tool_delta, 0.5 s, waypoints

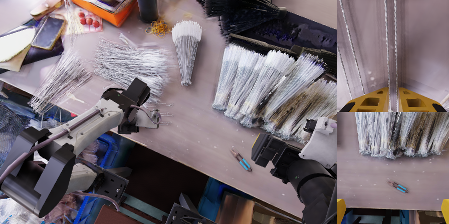R 257 455 22, 20 86 48, 92 0 -38, 94. L -122 771 138, -1 100 -1, 0 -1 -100, 8. Camera 784, 1 97 23, 100 -1 0

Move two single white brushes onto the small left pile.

R500500500 L497505478497498499492
